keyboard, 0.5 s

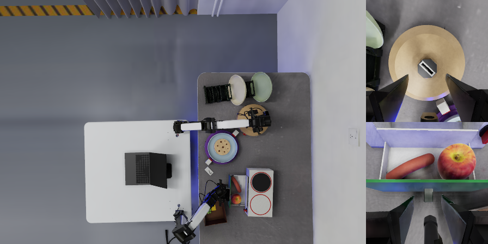R 256 1948 -456, 57 82 -2, -2 -1 -100, 44. L 430 1863 8, 23 97 7, 29 0 -96, 63. Camera 2005, -1 100 0, 100 1 0

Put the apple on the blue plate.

R> a5 r62 s17 i1 j4 z38
